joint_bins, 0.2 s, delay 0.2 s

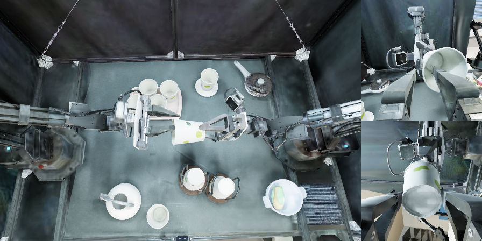R joints -1 -13 60 0 -57 92, -3 -55 275, 0 99 16, -2 16 -99, 49. L joints 10 -5 49 16 -55 -11, 22 10 283, -8 -98 16, -100 7 -2, 25. Camera -175 9 838, 34 -2 -94, -4 -100 1

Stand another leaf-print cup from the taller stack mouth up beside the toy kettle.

128 128 128 128 128 128 186 128 128 128 127 128 128 0
